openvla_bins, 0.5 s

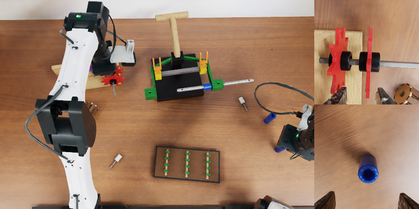R 400 123 797, 8 25 97, 90 40 -17, 50. L -156 -113 849, 6 31 95, 17 93 -32, 23. Camera 881, -2 -37 -93

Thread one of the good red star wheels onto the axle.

128 128 128 128 128 128 140 128 129 128 129 129 128 62
